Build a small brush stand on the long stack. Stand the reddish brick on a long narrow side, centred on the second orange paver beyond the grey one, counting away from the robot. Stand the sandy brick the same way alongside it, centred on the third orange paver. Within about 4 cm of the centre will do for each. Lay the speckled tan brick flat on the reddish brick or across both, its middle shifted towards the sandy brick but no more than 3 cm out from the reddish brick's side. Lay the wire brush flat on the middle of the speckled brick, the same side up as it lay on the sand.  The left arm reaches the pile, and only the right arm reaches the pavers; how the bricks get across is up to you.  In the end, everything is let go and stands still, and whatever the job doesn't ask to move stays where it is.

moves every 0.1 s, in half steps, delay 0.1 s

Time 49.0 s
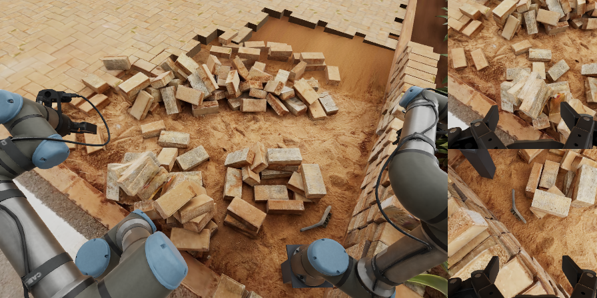C555 R691708385474596489466501594088 L381664377501587549600498501087

R484572563498450531500
R478578564501448534500
R476582562501448536500
R474588562503448538500
R472592558505450540500
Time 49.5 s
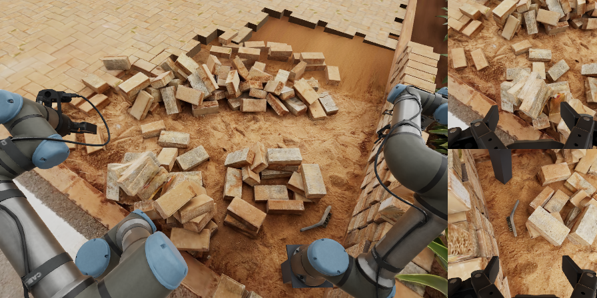C555 R687726399456586474432487572088 L381664377501587549600498501087

R467596557508450543500
R465600553508452543500
R462604550510454545500
R460604544512458545500
R459606540512460547500
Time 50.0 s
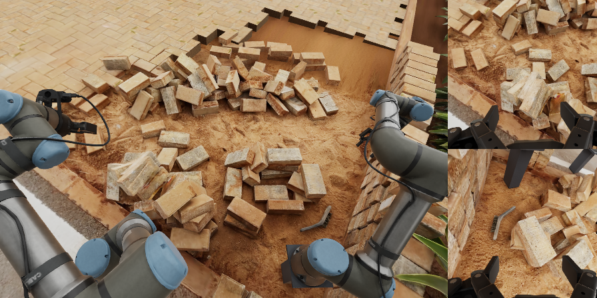C555 R680746410442572462420459545088 L381664377501587549600498501087

R456606534514464546500
R455606528514466546500
R453602523514470544500
R452600519514474544500
R454596514516478542500
